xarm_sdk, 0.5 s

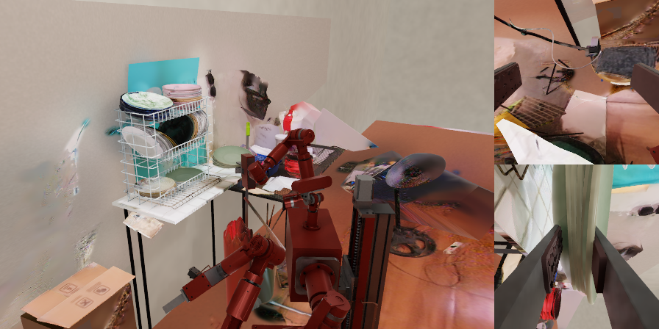R 361 -572 124, 41 -90 -10, 4 -10 99, 20. L 475 399 68, 75 -6 -66, -34 -89 -31, 94. Base. Head -60 15. Camera 247 1248 794, 4 -94 -34, -100 -4 0
right.set_servo_cartesian([360.9, -572.5, 123.8, 96.0, -0.5, 24.5])
right.set_gripper_position(180)
left.set_servo_cartesian([475.4, 399.2, 68.5, -155.3, -43.0, -38.3])
left.set_gripper_position(850)
base.move(0.0, 0.0, 0.0)
head.move(-59.7, 15.0)

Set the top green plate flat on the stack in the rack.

right.set_servo_cartesian([425.1, -491.2, 124.9, 95.9, -0.7, 24.7])
right.set_gripper_position(0)
left.set_servo_cartesian([475.3, 399.0, 68.4, -155.3, -43.0, -38.4])
base.move(0.0, -0.1, 0.0)
head.move(-59.5, 14.9)
